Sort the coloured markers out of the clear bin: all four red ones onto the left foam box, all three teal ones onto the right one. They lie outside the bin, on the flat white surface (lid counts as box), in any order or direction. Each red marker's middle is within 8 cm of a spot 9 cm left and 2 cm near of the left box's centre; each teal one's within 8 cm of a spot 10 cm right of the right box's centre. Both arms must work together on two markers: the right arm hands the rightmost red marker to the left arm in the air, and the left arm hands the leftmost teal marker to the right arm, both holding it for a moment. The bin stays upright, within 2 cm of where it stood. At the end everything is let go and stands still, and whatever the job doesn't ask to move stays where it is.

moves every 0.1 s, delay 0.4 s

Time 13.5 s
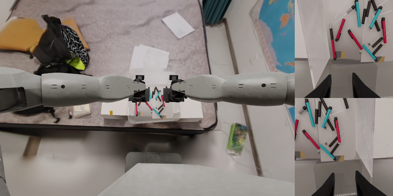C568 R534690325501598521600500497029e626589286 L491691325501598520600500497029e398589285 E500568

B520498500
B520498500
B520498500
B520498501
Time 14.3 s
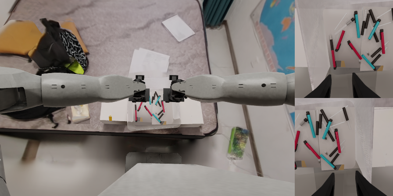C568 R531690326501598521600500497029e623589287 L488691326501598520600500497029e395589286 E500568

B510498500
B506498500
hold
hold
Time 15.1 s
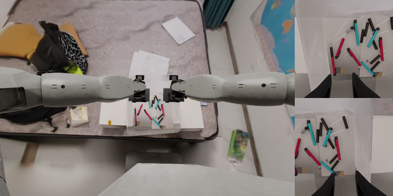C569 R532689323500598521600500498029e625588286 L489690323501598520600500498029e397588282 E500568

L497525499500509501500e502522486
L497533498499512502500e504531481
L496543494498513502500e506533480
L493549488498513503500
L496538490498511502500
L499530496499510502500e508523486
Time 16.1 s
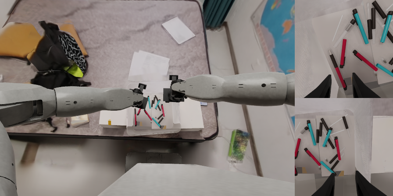C569 R532689323500598521600500498029e625588286 L487711322503598520596502473029e400600276 E500568

L502514497e506517484
L501511505e508520483
L500515496
L499520484497501501500
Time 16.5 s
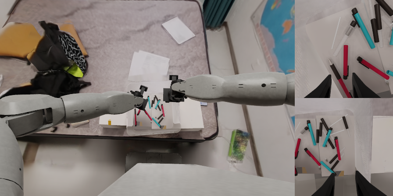C569 R532689323500598521600500498029e625588286 L487721323504598521593504463029e403610270 E500568

L500511490
L501505499e504509490
L501504503e504510489
L500509496
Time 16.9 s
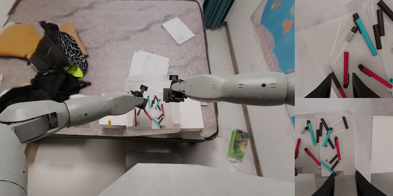C569 R532689323500598521600500498029e625588286 L487725325505597522593504464029e405615266 E500568

L500513488
L501507493
hold
hold
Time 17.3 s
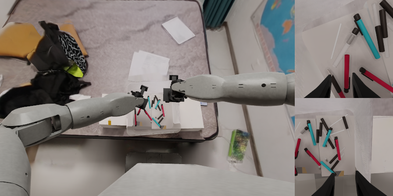C569 R532689323500598521600500498029e625588286 L487726328505597524593504464029e407617264 E500568

hold
hold
R498508499501499501500 L500505500
R496517497502498501500 L500511500
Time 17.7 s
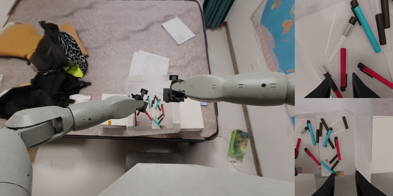C569 R532689323500598521600500498029e625588285 L487730324505598521593503463029e408619263 E500568

R495529493501496501500e497532481 L500513499
R493536489501495502500e496539475 L501514496
R494539487501496502500e496538474 L501513495e508509492
R496542485500496501500e493535475 L501510496e507509491
R494541485500495501500 L501510494
R493539486501495502500 L500510494
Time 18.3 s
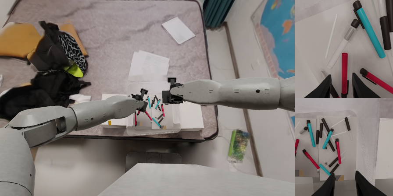C569 R531694323499597524600500502029e624592284 L487733325505598522593504464029e410620263 E500568

R495524493501497501500e494525479 L500505497
R498523498e493529473 L500504498
R499532497e489530473 L500505498
R503537491 L500505497
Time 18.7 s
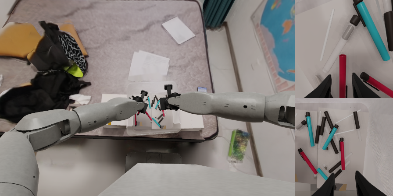C569 R528711320494596527599504510029e621607274 L487738324505598521593503464029e412623261 E500568

R502531485 L501504497500499500472
R498520494e492516483 L501503497500499500472
R497509501e495512486 L500502497500500500486
R499503501 L500501497499500500492
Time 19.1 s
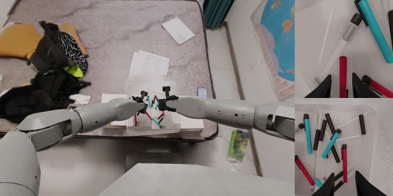C569 R527721322493595530599504511029e617616268 L487740324505598521593504464029e413624261 E500568

R501502495 L500492497499499500492
R501500498 L500483497500498500492
L500471498500498500492
Re501504492 L496464499499497500492
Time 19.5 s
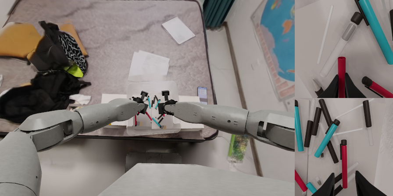C569 R526728320493596529599504511029e614622263 L487741324504598522593504464009e414624261 E500568

Re501505490 L494470500499497500492e484493491
R501502496 L494469501500497500492e484494491
L494467497500496500492
R501497503 L497465491499497499492
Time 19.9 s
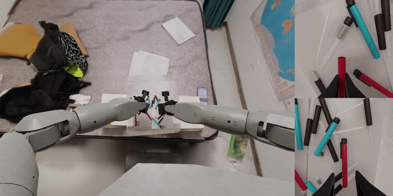C569 R526728320493596528599504511029e614622263 L490735323504597522594503465009e412623260 E500568

R501497503 L495478495
R500498501 L488478498500497500492
L483472497499496500492
L480465497499496500492
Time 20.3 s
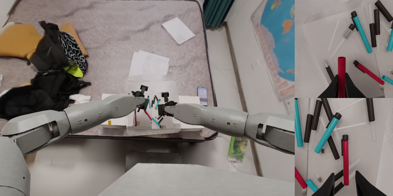C569 R526729318493596527599504511029e613623261 L488720324504598522596503471009e405620258 E500568

L483479499
R500498501 L477486497500497500492e480480499
R500498501e501501495 L470486496500496500492e475476497
Re501501495 L464479498500496500492
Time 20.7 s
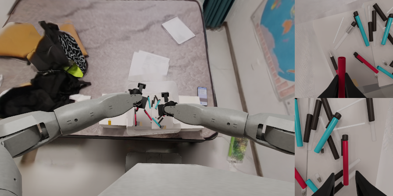C569 R526729318493596527599504512029e613624260 L485710323504598521597502475009e399617256 E500568

R500500498 L470485505501496501492
L470493501501497501492
L470497495500498499492
R500498501 L463496494500497499492
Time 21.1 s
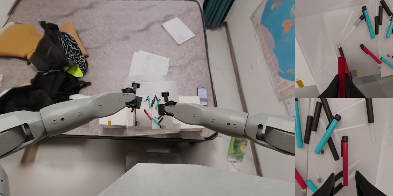C569 R526728319493596528599504511029e613624260 L478704320504598520598501478009e391611255 E500568

R500498500 L467498496500497502492
L467502496500497502492
L469505495500497500492
L463506494500496499492
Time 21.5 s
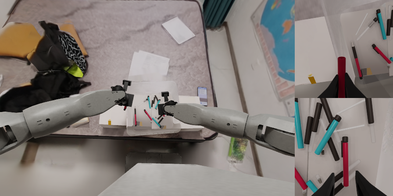C569 R526729319493596528599504511029e613624259 L469701321504598521598500481009e385606252 E500568

L468504496500497501492
L469510497500497502492
L471516497500496501492
L470520494499496500492
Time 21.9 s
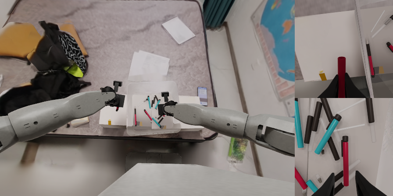C569 R526729319493596527599504511029e613624259 L456702320504598521599499486009e379601247 E500568

L478514493
L479517495500497501492
L480524497500496500492
L478530495499496500492
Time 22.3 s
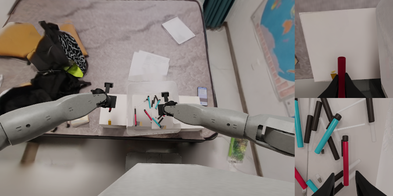C569 R526729319493596527599504511029e613624259 L444707320502598522600500491009e375598244 E500568

L486522493
L493518495500498500492
L495517498
L495517498500498500492
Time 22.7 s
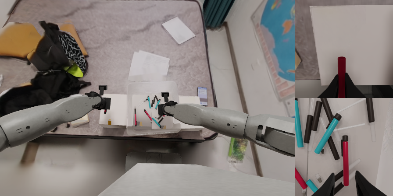C569 R526729319493596527599504511029e613624259 L436713320501597522600500495009e375599242 E500568

L496514496
L497512496499498500492
L497508497
L498506497
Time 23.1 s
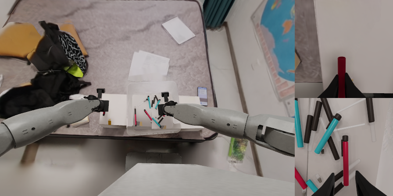C569 R526729319493596527599504512029e613624259 L431722319500598522600500499009e377602241 E500568

L499506497
L498507497
L498508497500499500492
L498507497
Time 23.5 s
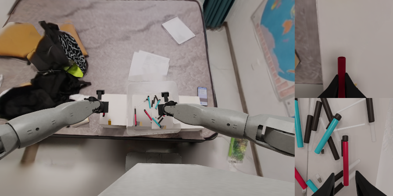C569 R526729319493596527599504512029e613624259 L430727318500598522600500501009e378604241 E500568

L499504497
L500502497
hold
hold
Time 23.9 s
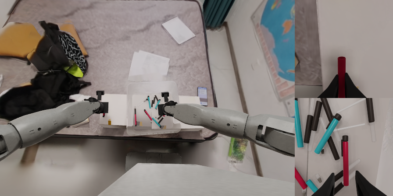C569 R526729319493596527599504512029e613624259 L429729318500598522600500502009e379605242 E500568

hold
hold
hold
L500498501
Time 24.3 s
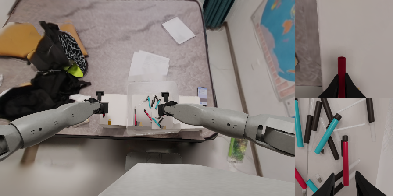C569 R526729319493596527599504512029e613624259 L429730318500598522600500502009e379605242 E500568

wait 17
R500505501500499501500 L500508499
R501511501 L500516499
R502515501 L501522498
R500517500 L503523496499500499492
R496515498 L502519496
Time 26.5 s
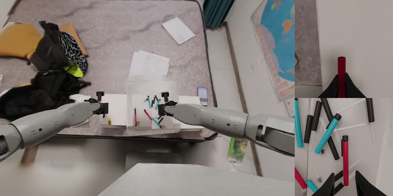C569 R526729319493596527599504512029e613624259 L428731318500598522600500502009e380606242 E500568

R497512498 L500514498
R497509500e493506494 L500506499500500500516
R499507501e494505493 L500501499500500500516
R499506496500500501472 L500500498500500500513
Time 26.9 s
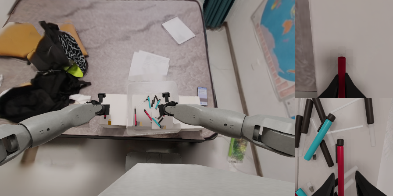C569 R528735320493596527599504512029e611626259 L429739318500598521600499502009e383609243 E500568

R498503498500499501472
R498500500500499500487 L502491498499500498500
R499499502500500500493 L504483499499501497500
R497494502500501503493 L506471501500501495500
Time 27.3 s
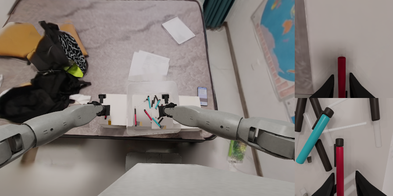C569 R528739319493596528599504512022e609628257 L429741318500598521600499502022e385611243 E500568

R495489501500501505493 L501463503500499495500
R496490500500501505493 L497467505500499496500e485485490
R492483499500502509493 L501460506500500495510e483482488
R492475500500503513493 L506452501500500492510
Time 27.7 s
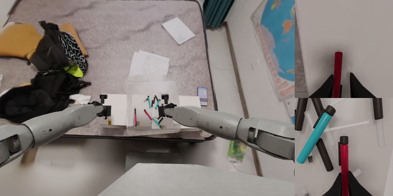C569 R527740319492596528599505513009e609628257 L432739316504598520600496500023e383609242 E500568

R491468498500504516493 L515448494498501490506
R490465498501504517493 L512447500499500490500
R488464497501504518493e522496481 L520448506500500488500
R488465496500504518493e519498479 L529449508500500486500
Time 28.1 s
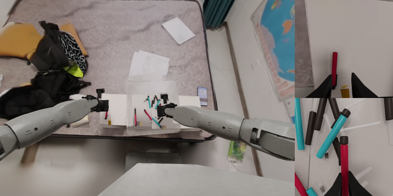C569 R523736319485595528598512513009e610628256 L433725320510597521599490501027e378604240 E500568

R488467492500505518493 L537457508499501485500
R488467493500505517493 L543463507499501484500e502502500
R489471493500504515493 L542474507499501486500e506508502
R491474496501503513493 L541485503499501488500
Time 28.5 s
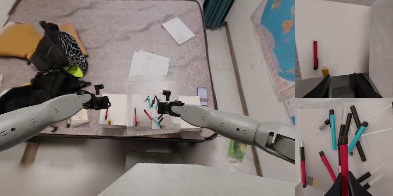C569 R518722319464588531593535509009e619625252 L441707317526595518596474501032e371595236 E500568

R492475499501504512493 L539494497497502489500
R493477500501504511493 L539493501498501489500
R493480498501503510493 L538494505499501489500
R493483497500502509493 L538495507500501489500
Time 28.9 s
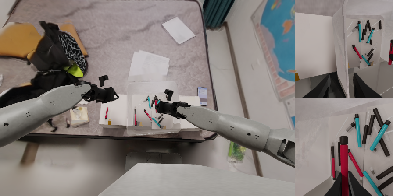C569 R511708317444575534581558504009e626624245 L457690322547586518588452500032e371595237 E500568

R495486498500502506493e502502489 L538496506499501489500
R497489500500502505493e501502491 L539497505499501489500
R496492497500501504493 L536498505499501490500
R498495498 L523499503499500494500
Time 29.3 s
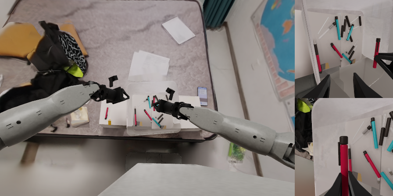C569 R509701317436567538573568502009e628624242 L471689322559580515581441499032e374599240 E500568

R499496499 L518499502499500496500
R500497500 L518498502499500495500
R499497500 L516498504500500495500
R500497500 L515498503500500496500
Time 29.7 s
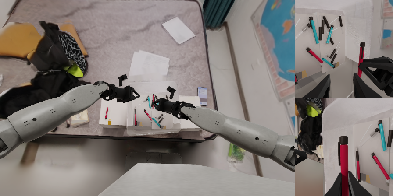C569 R507696318433562540568574501009e628625239 L486688324570570513571429499032e381606243 E500568

R500497500 L514497502500501496500
R500497500 L508498502
L505499501499500498500
L506499501
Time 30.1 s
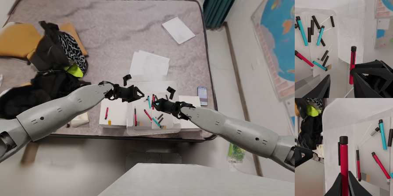C569 R507696318432562540568574501009e629625239 L493688325575565512566425499032e384609245 E500568

L508498502500500498500
L509498501
L507498501500500498500
L503498501
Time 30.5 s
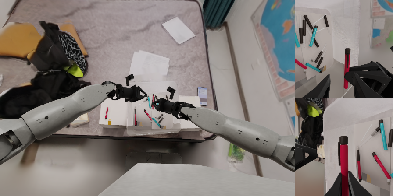C569 R507695318432561541567574501009e629624239 L497688325577563511563422499032e386611246 E500568

hold
hold
hold
hold
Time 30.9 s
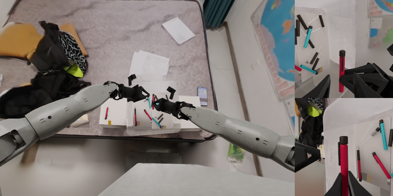C569 R507695318432561541567574501009e629624239 L500687325579561511561421499032e388612246 E500568

L504503502
L509506504501501500500
L515509504
L518507503502501500500
L515506503
L512504503
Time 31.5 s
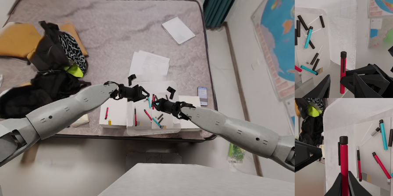C569 R507695318432561541567574501009e629624239 L500688325579561511561421499032e388613246 E500568

L508504503
L507503502
L507502502
L507501502
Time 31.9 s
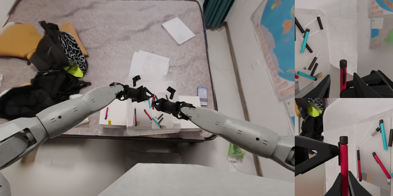C569 R507695318432561541567574501009e629624239 L505692326579561511561421497032e393616248 E500568

L507501502
L506501502
L504499502501501500469
L502497501501501500469
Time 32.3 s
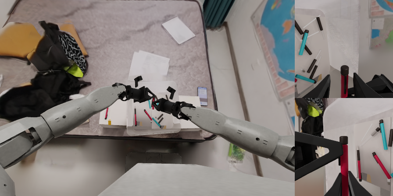C569 R507695318432561541567574501009e629624239 L507695327579561512561421498032e395618249 E500568

L500497502500500500483
L499498502500500500492
L499498502500500500492
L499498502500500500492
